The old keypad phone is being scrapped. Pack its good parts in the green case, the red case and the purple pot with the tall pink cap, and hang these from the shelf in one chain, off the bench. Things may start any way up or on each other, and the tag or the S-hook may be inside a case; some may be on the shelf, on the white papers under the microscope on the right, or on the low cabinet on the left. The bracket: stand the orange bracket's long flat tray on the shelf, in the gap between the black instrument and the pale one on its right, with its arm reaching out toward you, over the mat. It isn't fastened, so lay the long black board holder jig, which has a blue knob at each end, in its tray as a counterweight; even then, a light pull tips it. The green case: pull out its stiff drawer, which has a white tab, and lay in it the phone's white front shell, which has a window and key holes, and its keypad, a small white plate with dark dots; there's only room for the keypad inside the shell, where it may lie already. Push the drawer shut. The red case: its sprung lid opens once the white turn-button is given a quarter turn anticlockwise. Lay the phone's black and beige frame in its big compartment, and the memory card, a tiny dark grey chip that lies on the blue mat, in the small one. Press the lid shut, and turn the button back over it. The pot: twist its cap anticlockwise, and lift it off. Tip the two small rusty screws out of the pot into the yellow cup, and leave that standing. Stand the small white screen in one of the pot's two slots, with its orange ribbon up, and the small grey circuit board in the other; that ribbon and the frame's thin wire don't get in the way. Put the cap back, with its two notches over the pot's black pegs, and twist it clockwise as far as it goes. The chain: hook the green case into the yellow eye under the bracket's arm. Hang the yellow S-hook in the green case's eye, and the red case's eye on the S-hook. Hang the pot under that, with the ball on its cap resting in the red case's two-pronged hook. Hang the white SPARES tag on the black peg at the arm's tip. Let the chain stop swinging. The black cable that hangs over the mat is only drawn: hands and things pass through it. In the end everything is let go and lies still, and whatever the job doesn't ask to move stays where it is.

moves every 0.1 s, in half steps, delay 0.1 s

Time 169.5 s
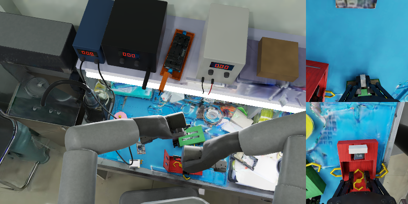C568 R534774287500600500488500401022e595657291 L524774314507600501479500598010e458664285

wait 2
R500480500 L500480500
R500458500 L500460500
R507442505497504508490 L482450506494490480490
R515436509493508515490 L463454509488480461490
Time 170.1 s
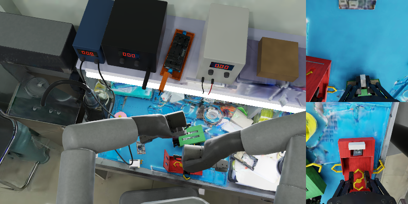C568 R534769287499600499488499401022e598654290 L524769313509600500478502598010e454662284

R534418515488520525490e599436443 L441458513485474449490
R544402520485528534490e625438412 L444458507485472443490
R549418532487534531490 L444458505487472441490
R541442534489536529490 L448456501489472441490
